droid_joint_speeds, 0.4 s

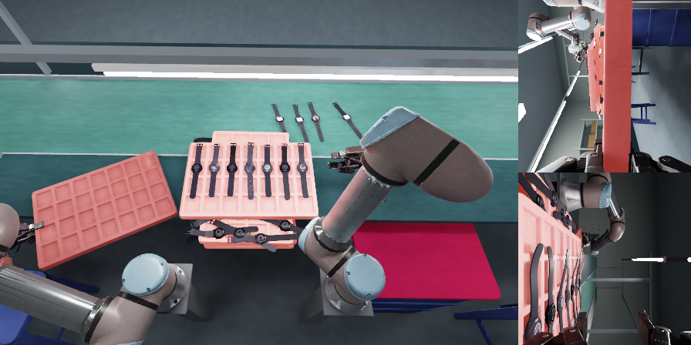R joints 44 -71 112 -41 -48 -89, 389 -261 228, -1 100 0, 0 0 100, 56. L joints 163 -19 50 -31 -134 91, 212 810 15, 45 -89 0, 0 0 -100, 23. Camera -178 -6 1056, 53 0 -85, 1 -100 1

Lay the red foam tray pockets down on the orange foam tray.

[0.00, 0.00, 0.00, 0.00, 0.00, 0.00, 0.37, -0.02, -0.12, -0.06, 0.26, 0.02, 0.05, 1.00]
